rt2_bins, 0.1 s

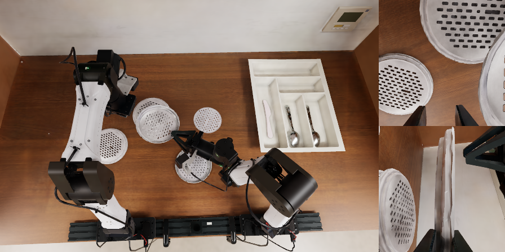R 296 72 166, 49 87 -3, 13 -4 99, 12. L 369 235 209, 7 -6 -100, -32 -95 3, 22. Camera 35 45 931, 36 -3 -93, -3 -100 2

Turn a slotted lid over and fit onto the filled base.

0 125 123 129 140 158 133 255 128 128 128 128 128 128 195
